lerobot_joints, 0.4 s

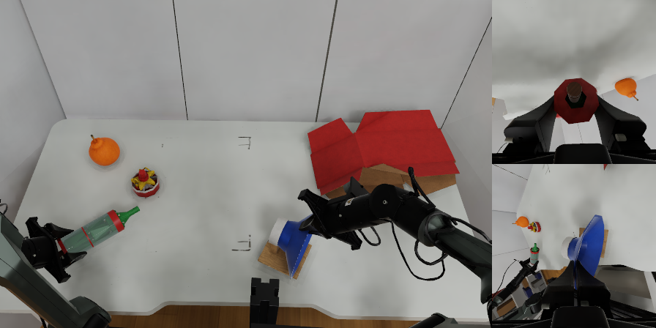R joints 25 70 -39 35 38 28, 223 -110 187, 25 55 -80, -35 -72 -60, 2. L joints 64 104 -35 -57 53 -15, 230 418 70, 54 -43 -72, 77 60 21, 56. Camera -235 9 980, 62 1 -79, 2 -100 0
{"right_j1.pos": 25.4, "right_j2.pos": 70.4, "right_j3.pos": -39.5, "right_j4.pos": 35.3, "right_j5.pos": 37.9, "right_j6.pos": 28.4, "right_grip.pos": 2, "left_j1.pos": 64.0, "left_j2.pos": 103.5, "left_j3.pos": -35.0, "left_j4.pos": -57.1, "left_j5.pos": 53.1, "left_j6.pos": -15.0, "left_grip.pos": 56}

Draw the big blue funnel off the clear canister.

{"right_j1.pos": 8.6, "right_j2.pos": 62.1, "right_j3.pos": -34.1, "right_j4.pos": 35.5, "right_j5.pos": 42.3, "right_j6.pos": 25.8, "right_grip.pos": 0, "left_j1.pos": 69.4, "left_j2.pos": 105.0, "left_j3.pos": -34.9, "left_j4.pos": -61.6, "left_j5.pos": 49.8, "left_j6.pos": -20.6, "left_grip.pos": 15}
